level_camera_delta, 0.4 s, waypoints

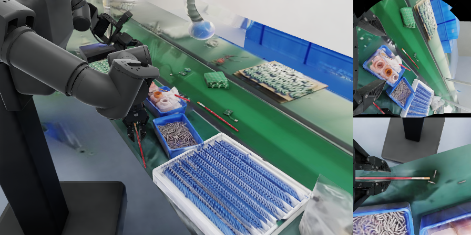R -139 708 872, -3 99 11, 97 0 25, 23. L -124 533 1178, 78 58 -24, -29 -1 -96, 108. Camera 736, 1 58 82, 100 -1 0

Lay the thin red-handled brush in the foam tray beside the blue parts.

R501516500500500500501
